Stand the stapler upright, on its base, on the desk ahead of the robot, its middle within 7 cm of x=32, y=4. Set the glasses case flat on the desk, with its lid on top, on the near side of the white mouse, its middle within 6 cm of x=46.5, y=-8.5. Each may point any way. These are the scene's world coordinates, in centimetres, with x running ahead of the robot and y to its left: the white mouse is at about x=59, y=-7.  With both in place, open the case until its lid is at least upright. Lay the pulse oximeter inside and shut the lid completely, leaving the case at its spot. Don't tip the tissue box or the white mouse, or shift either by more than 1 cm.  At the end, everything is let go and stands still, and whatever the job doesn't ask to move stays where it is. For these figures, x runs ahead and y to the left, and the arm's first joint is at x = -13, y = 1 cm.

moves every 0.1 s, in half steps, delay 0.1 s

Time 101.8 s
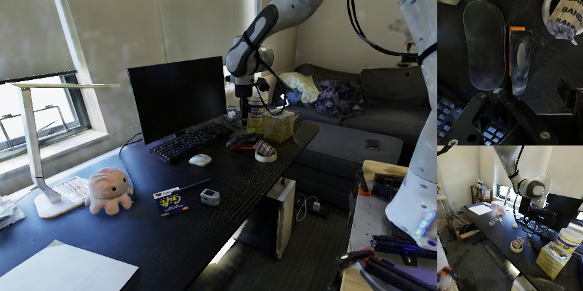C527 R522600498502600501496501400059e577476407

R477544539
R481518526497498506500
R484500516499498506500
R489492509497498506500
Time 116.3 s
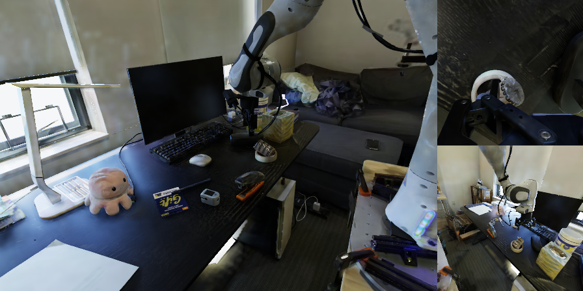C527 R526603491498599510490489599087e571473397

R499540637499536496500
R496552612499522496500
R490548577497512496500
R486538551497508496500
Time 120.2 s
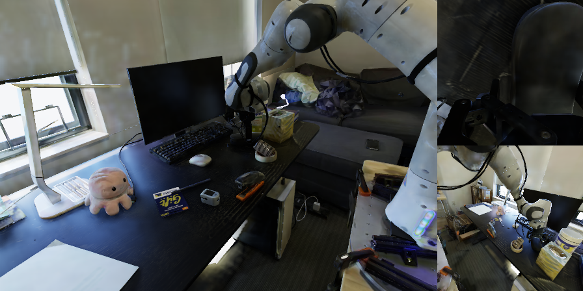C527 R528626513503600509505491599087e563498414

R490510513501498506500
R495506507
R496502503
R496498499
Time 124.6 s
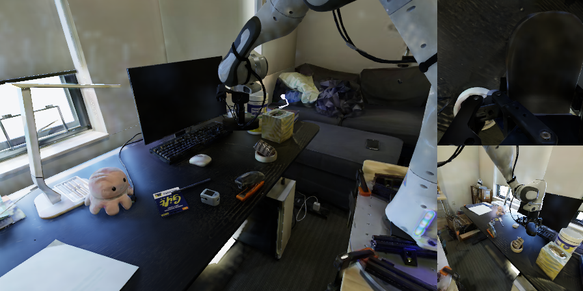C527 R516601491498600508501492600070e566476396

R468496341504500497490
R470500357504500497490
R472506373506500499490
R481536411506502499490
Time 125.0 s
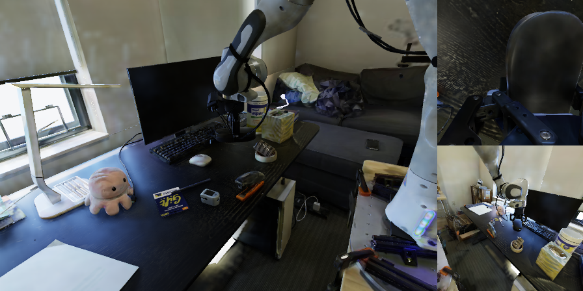C527 R509603465500600507498493600070e566469386

R485566440506502499490
R491584473506504499490
R491594495506504499490
R489582511506506501490
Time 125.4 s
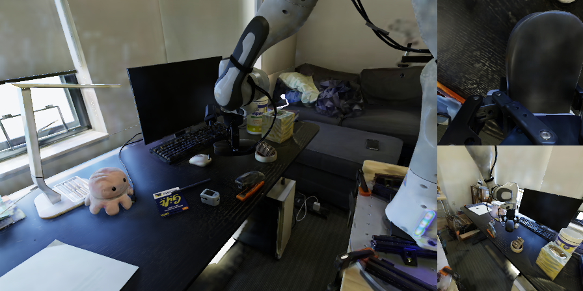C527 R509612454501600508497492600070e564470382

R484566518506506503490
R483540524506506503490
R481520526504506502490
R479508526503506504490
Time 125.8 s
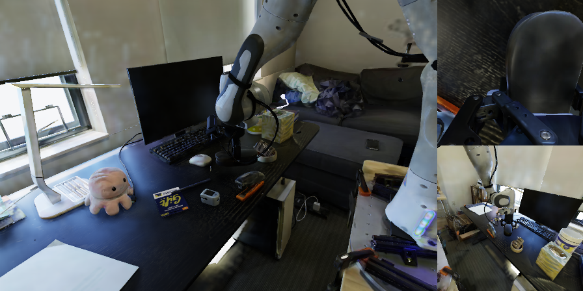C527 R510620453502600509497491600070e561473383

R477506525503506504490
R477506523503504504490
R477506523503504504490
R479506520
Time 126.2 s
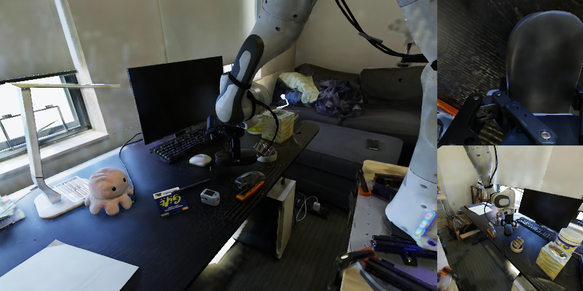C527 R509619454500600510498490600070e560474384

R486508516
R491508509
R496506503
hold
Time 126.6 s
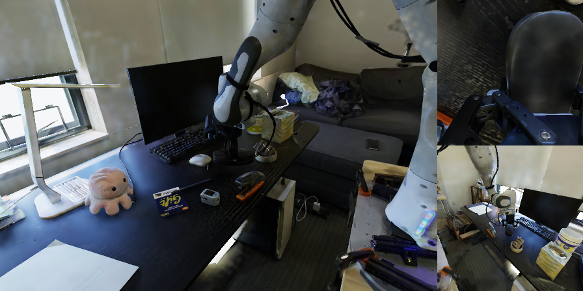C527 R507621457500599510500490599070e560475385

hold
R502496498
R502496498
R502496498
R502496498
R502496498
R502496498
R502496498
R502496498
R502506498
R502518498
R502528498
R502540498
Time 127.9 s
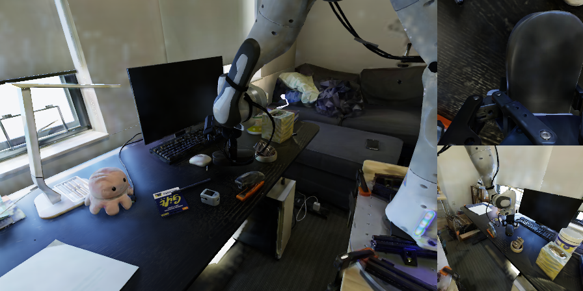C527 R506621456500599511499489599070e559476385

R504542499
R504542501
R500532502
R498522504
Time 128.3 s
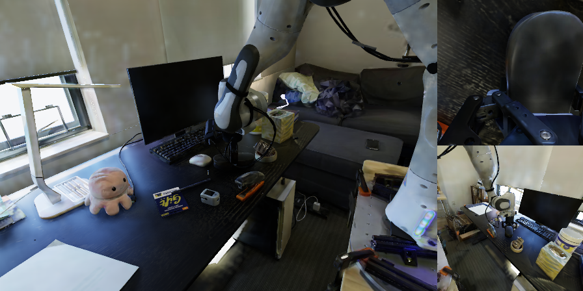C527 R507626456500599511499489599070e558478386

R496514503
R494510503
R494510503
R496510503
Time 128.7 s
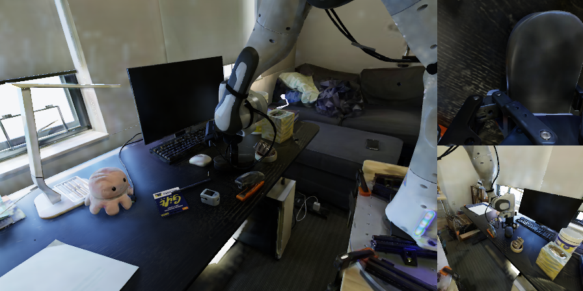C527 R507626456500599511500489599070e557479387

R498510504
R499506504
hold
hold
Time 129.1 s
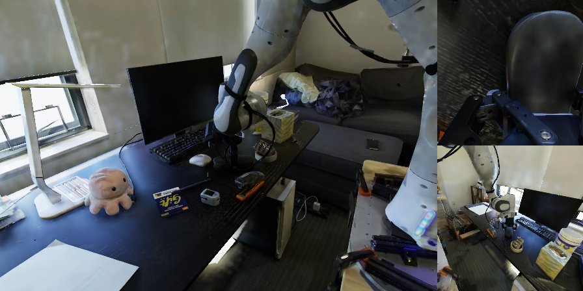C527 R507628456500599511500489599070e557480387

hold
hold
hold
hold
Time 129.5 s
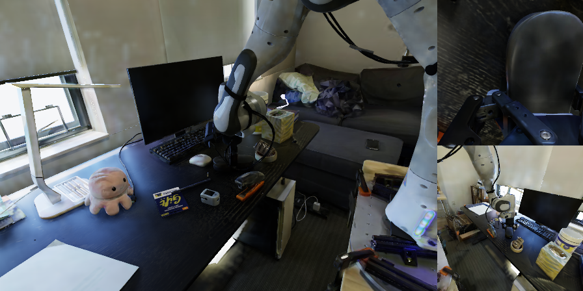C527 R507628457500599511499489599070e556480387

R500498498498500500514
R500498498498500500509
R501486494498500500509
R501476492
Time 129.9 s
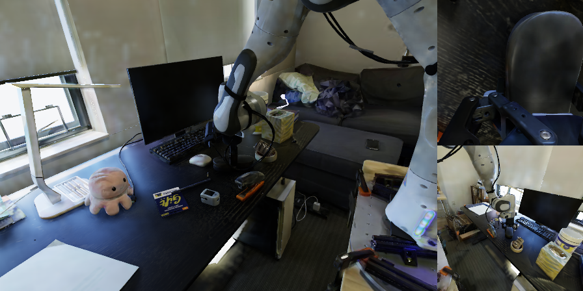C527 R506627457499599511499489599079e557480387

R503470488496500498500
R506464485
R510470483494500497500
R512478483495500495500
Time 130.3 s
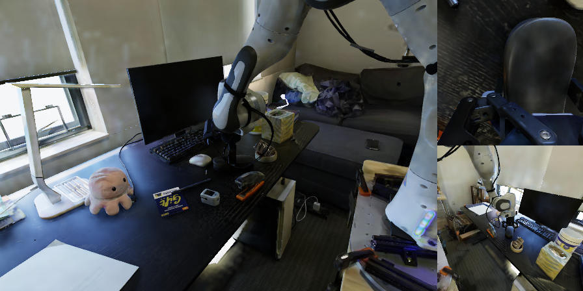C527 R505625457498599511499489599079e557479387

R516484484495500495500
R518490486495500495500
R518490486497500496500
R518490486497500496500
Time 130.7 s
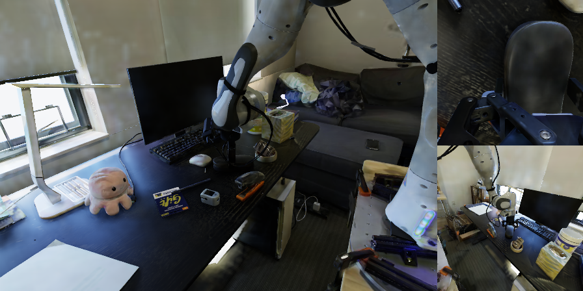C527 R505624457498600510499490600079e558478387

R516490488
R513492490
R509494493
R504498497
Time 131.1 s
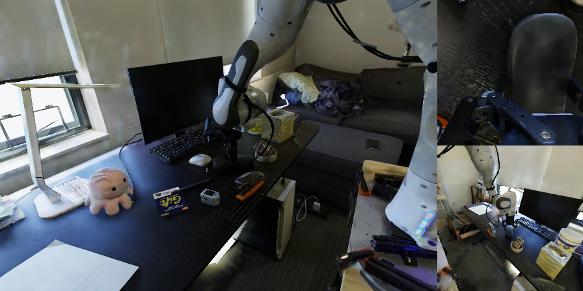C527 R507623455499600508500492600079e559477386

hold
hold
R500502502500500498460
R500502502500500498460
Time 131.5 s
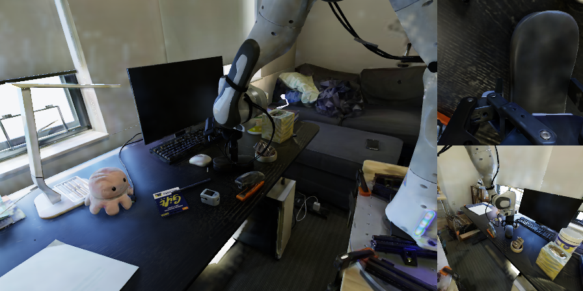C527 R507622455500600508499492600075e559476386

R498502502500502500460
R496504499500502500460
R496504499500502500460
R496504501500502500460
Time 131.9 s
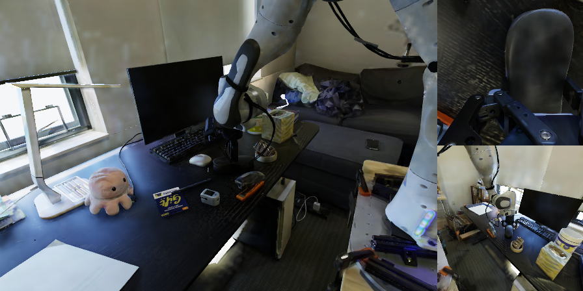C527 R507622455500600508499492600067e559476386

R496504501
R496504501
R496504501
R496504501
R496500501492500499490
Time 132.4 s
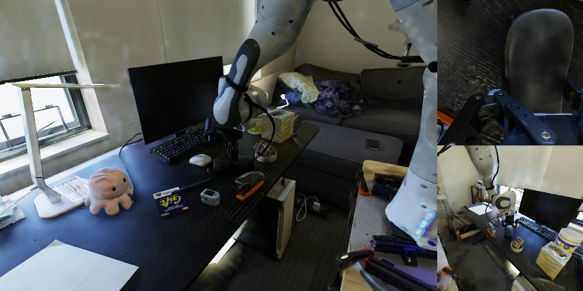C527 R507622455500600508499492600067e559476386

R496496501484500500490
R498486504464500499490
R497480508447500501490
R494476513437498504490
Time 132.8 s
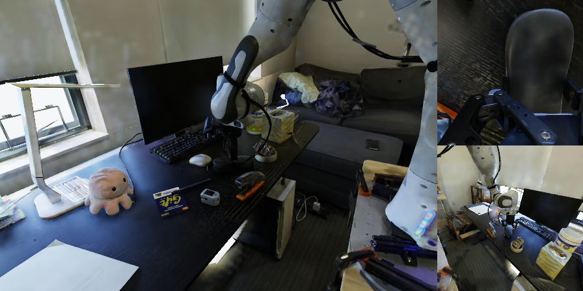C527 R508621454503600499501501600067e560476389

R489476521434498508490
R483484526432498510490
R477492525432498512490
R471500525436498512490
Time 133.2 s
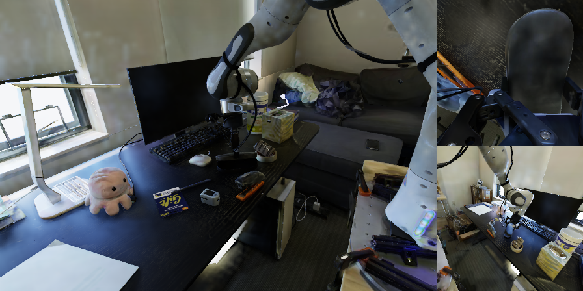C527 R511615455504592462503538592067e565482402

R468506526440498513490
R467510522454498512490
R467512520464498512490
R468512514478498513490
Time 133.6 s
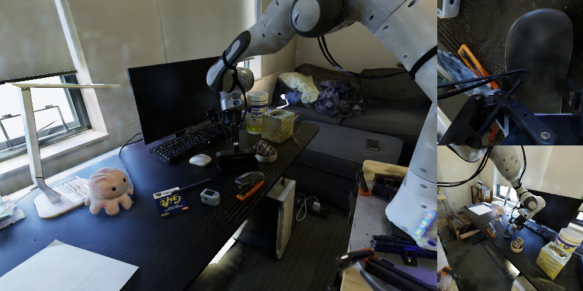C527 R511614457504580440504560580067e565494413

R468508510486498512490
R471504506492498513490
R475500505494500513490
R477500503495500511490
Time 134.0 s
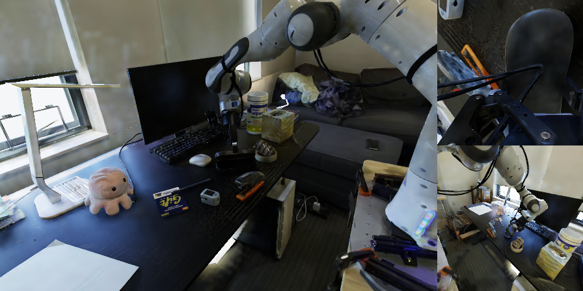C527 R509615458505578437503563578067e565501416

R481500504495500511490
R487502504497500510490
R494504503497500508490
R498502502
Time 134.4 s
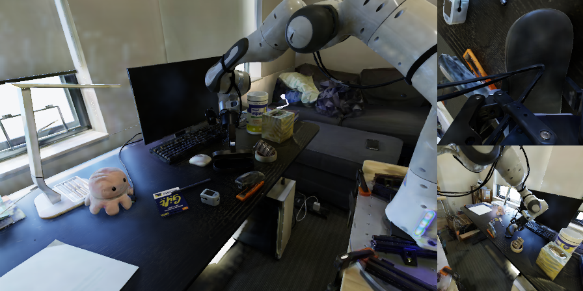C527 R507615458501577436500564577067e565502417

hold
hold
R498498498500500500514
R498498498500500500514
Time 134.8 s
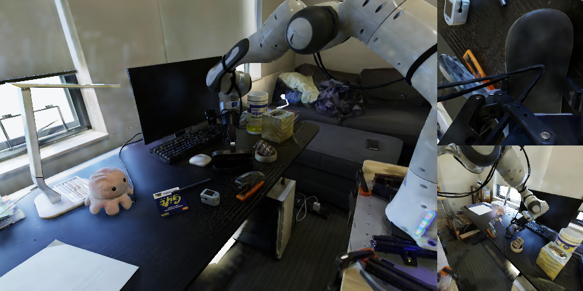C527 R507615458500576435499565576067e565502418

R501490508500500498514
R502484518500500498508
R502474529516500498500
R505468537531502498500
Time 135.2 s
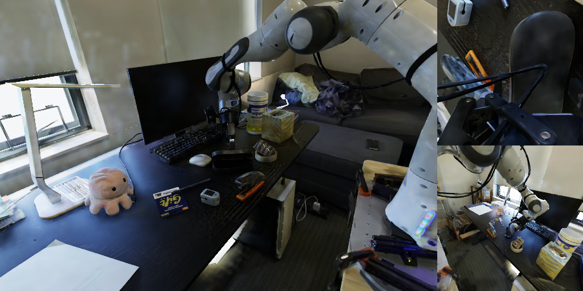C527 R506613460500576436498564576081e565501417

R508470531535502496500
R514470518533500494500
R520480503525498493500
R525490497517500492500
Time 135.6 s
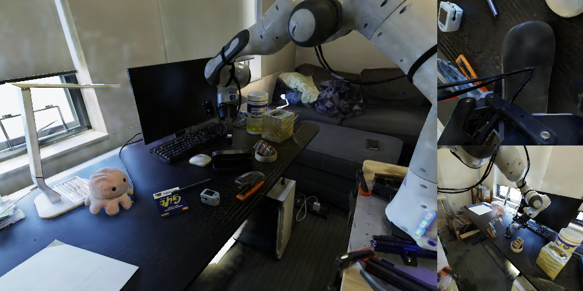C527 R504609464498583444498556583081e565497415

R527498495513500492500
R528504500511500493500
R526504501511500493500
R522502501511500493500
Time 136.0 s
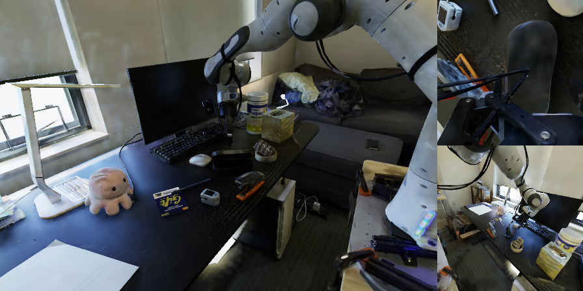C527 R504609464498585447498553585081e565494413

R519500494507500493500
R515500490503500494500
R511504489
R509508495
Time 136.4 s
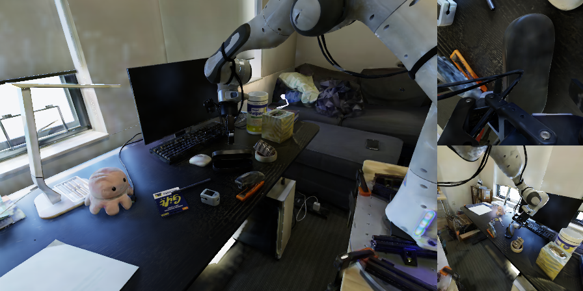C527 R506608464500587450498550587081e565492412

R504508499
R502506502
hold
R496500503
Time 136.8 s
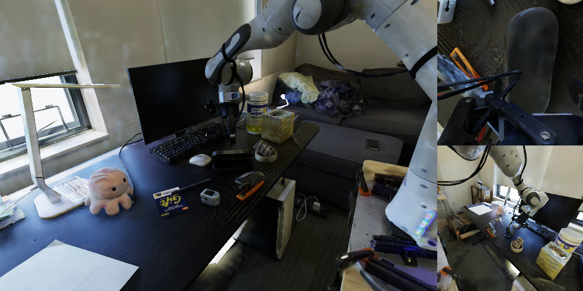C527 R507609464501586450499550586081e566491411

R496500503
R496500503
R496500503
R496500503
R496500503
R496502503
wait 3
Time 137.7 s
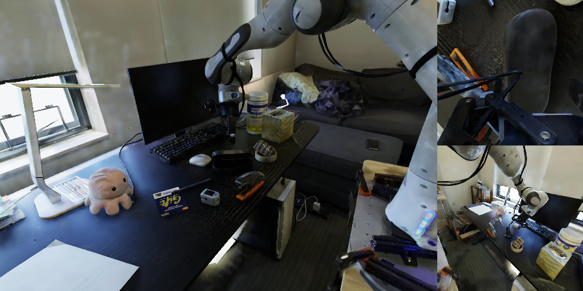C527 R507608464501587450499550587081e565491411

R501496496510500501460
R499486494522500501460
R501472478546500500460
R508456457565500498460
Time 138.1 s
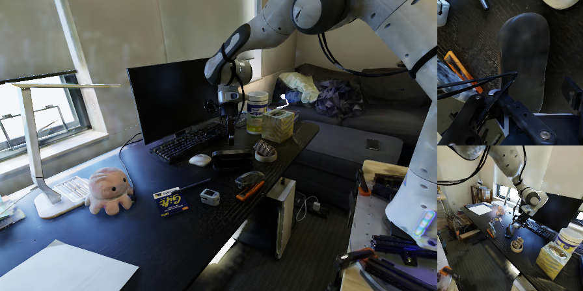C527 R505609467500591458499542591057e565487407

R515450427579500498460
R526450403583500500460
R539468386583500500462
R556492378581500500472
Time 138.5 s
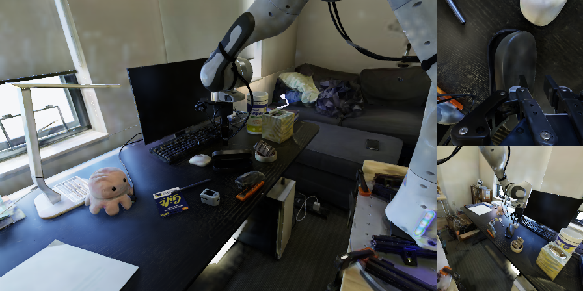C527 R500604462501600502500498600017e564474389

R557522388580500502482
R545540401580498506492
R533554434566498506500e403578282
R522562473562498506500e388626288
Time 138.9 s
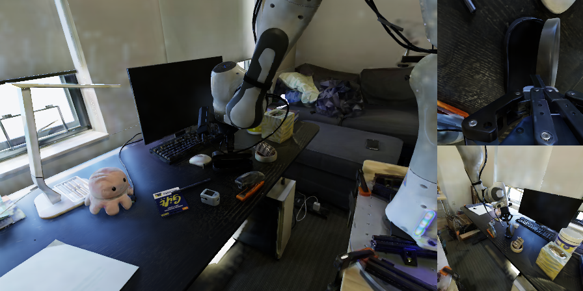C527 R506610446502593537499463593000e559471365

R510560519552498505500e393636345
R503558553540498503500
R504544567526500503500
R502526567514500504500
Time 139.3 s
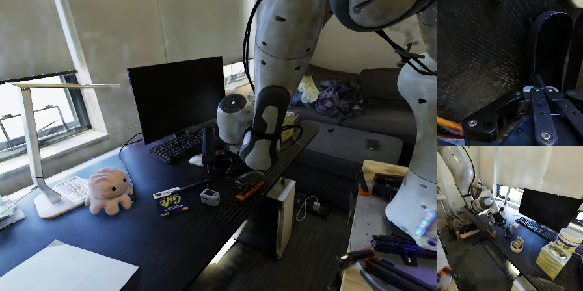C527 R507621446501583555498445583000e548484347

R496508546505502505500
R500500500500500500500
R500500500
hold
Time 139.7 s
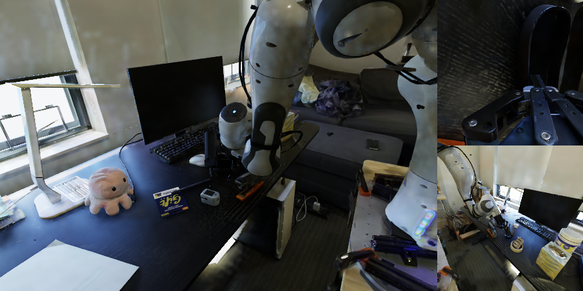C527 R508622449502582557497443582000e545490347

hold
R497498506499500504500
R495494511501502506500
R494496517501502506500
R491498521501502506500
R494498517
R494498513
R495498507
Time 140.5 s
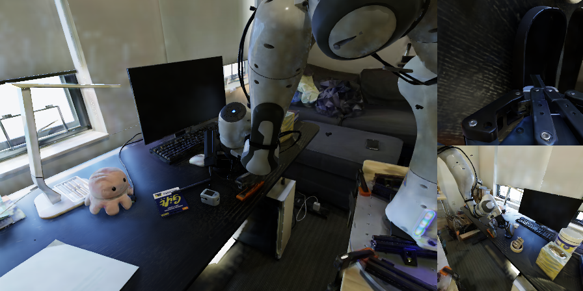C527 R508622451502582558498442582000e544490348

R495496505
R496496503
R496496503
R498496504
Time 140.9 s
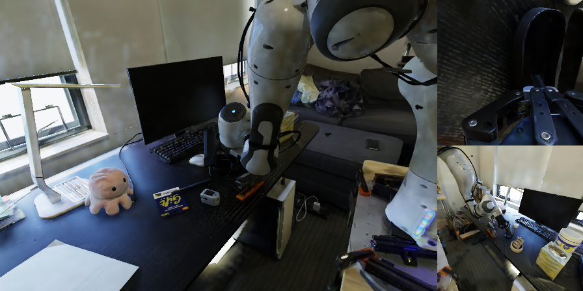C527 R507622452501582558498442582000e544490348

hold
hold
hold
R501500496
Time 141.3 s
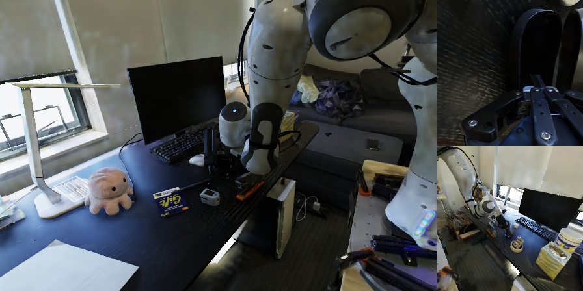C527 R507622452500582558499442582000e544490349

R501500496
hold
hold
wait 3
R501496506498500500540
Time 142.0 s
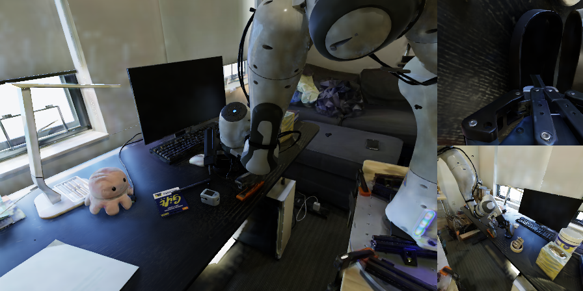C527 R507622452500582558499442582000e544490349

R500494514498500500540
R499490520498500500540
R499488524498498500540
R501492526498498498540e498502512
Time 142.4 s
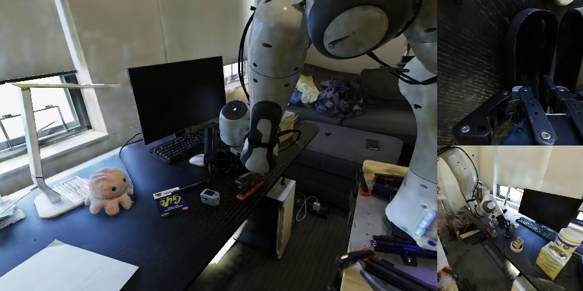C527 R507621455500582558502442582031e544490350

R499494524499496496540e495506509
R497498522499492494538
R495502522499490492529
R497506520499490492519
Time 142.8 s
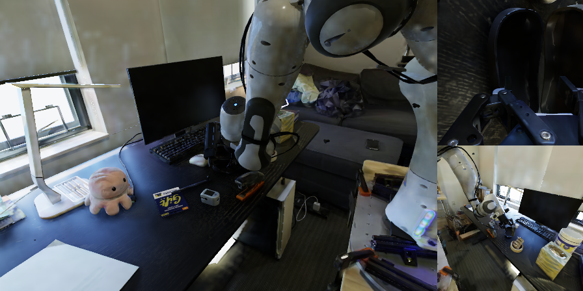C527 R507619458499582558505442582069e544490352

R498508516499490492510
R497508508499490492500e492516499
R496508503499490492500e493516493
R494506501501490492500
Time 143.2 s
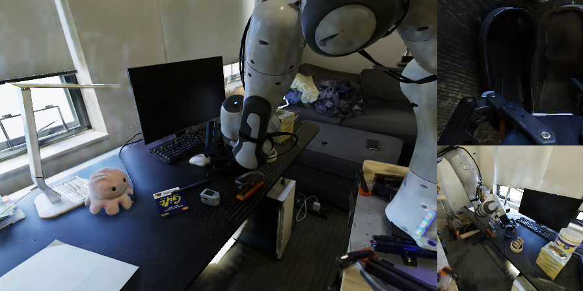C527 R508619460499582557505443582079e544490353

R496506503501490490500
R496506503501490490500
R498506504501490490500
R498506504501492492500
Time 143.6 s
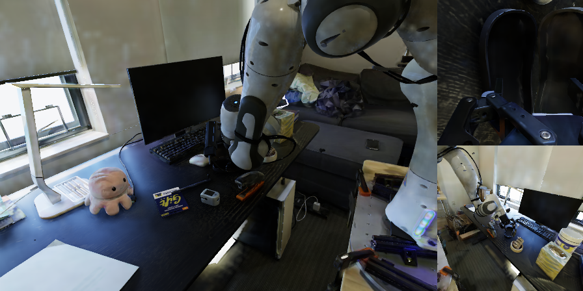C527 R507619460499582557502443582079e543490353

R500506502501496494500
R502504500
R502504498
R504504499
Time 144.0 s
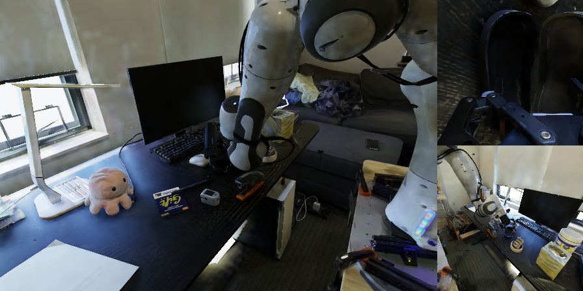C527 R507619461499582557500443582079e543491353

R504502497
R504502497
R502502496
R502502496
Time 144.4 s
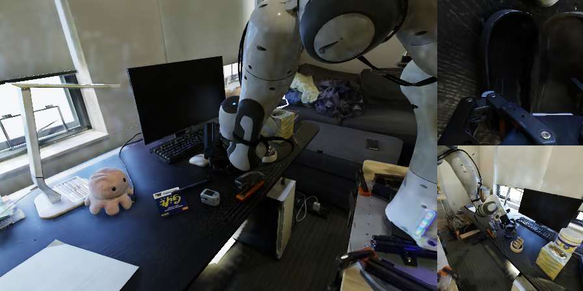C527 R507620461499582558499442582079e543492353

R504502497
R504502497
R502500496500502500482
R502500496500502500482
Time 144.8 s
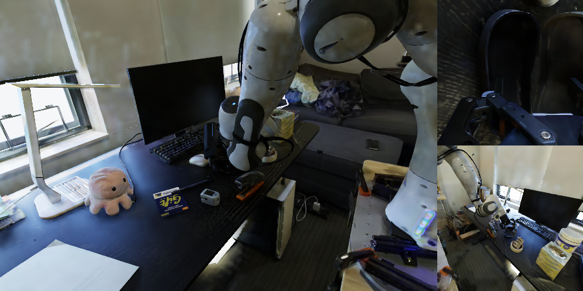C527 R507620461500582557499443582076e543492352

R502484488498500500485
R498466484496498501500
R497432459490496503500
R496404435481494504500
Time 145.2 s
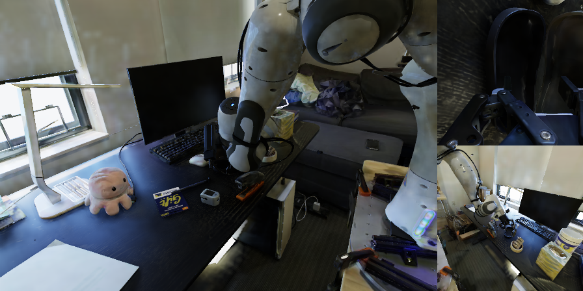C527 R507619458501582557498443582061e545489350

R484406407470470496500
R474420388461448489500
R467440381456430484500e611362566
R463450382454424484500
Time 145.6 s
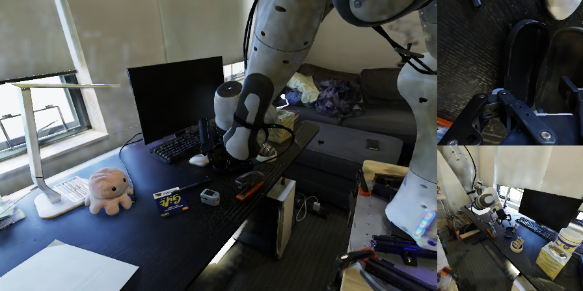C527 R503610445498589546479455587061e553478350

R454454383454420484500
R450454389456418484500
R447450396460416485500
R444446404461416487500
